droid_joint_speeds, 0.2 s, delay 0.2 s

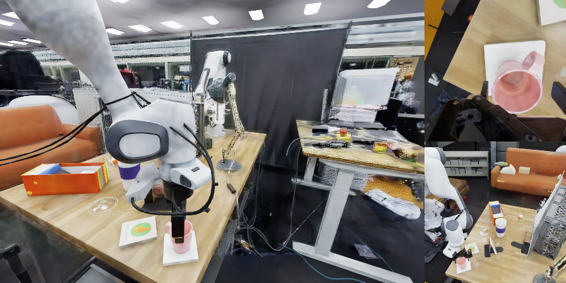R joints -9 23 -15 -138 18 159 14, 439 -222 69, 0 0 -100, 82 57 0, 82. Camera 143 -470 444, 84 45 -31, 48 -88 3

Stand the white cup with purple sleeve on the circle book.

[0.10, -0.57, -0.18, -0.02, -0.49, -0.47, 0.35, 0.51]
